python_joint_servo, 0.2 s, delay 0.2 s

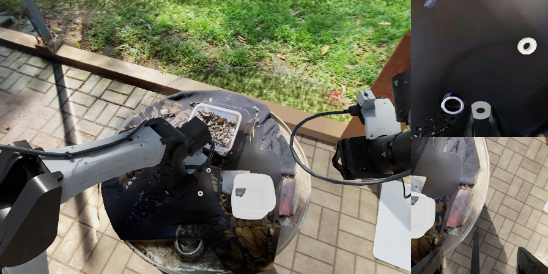R joints 5 76 88 -78 0 -4, 280 -282 259, 41 5 -91, 16 -99 2, 59. L joints -40 115 84 -59 0 1, 285 69 40, 0 -1 -100, -65 -76 1, 15. Camera 19 -24 696, 55 4 -83, 8 -100 0
right.servo_j([0.091, 1.323, 1.529, -1.354, -0.009, -0.072])
right.gripper.move(0.059)
left.servo_j([-0.697, 1.999, 1.468, -1.035, 0.005, 0.011])
left.gripper.move(0.015)

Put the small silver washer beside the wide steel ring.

right.gripper.move(0.060)
left.servo_j([-0.707, 2.057, 1.494, -1.021, 0.003, 0.005])
left.gripper.move(0.009)
